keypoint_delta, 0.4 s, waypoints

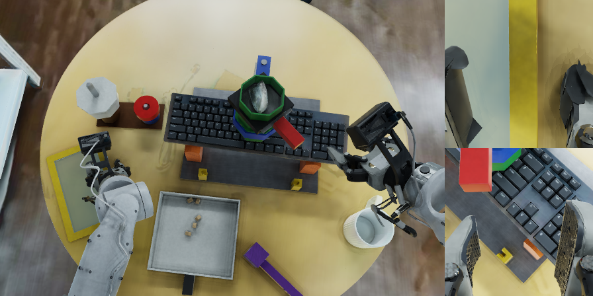R 215 604 211, -50 58 64, 79 0 62, 49. L -307 898 243, -45 72 53, 89 28 37, 51. Camera 918, 0 95 31, 100 0 0

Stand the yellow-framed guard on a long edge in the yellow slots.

R500500500497500497504500503 L489499493497501497505504500
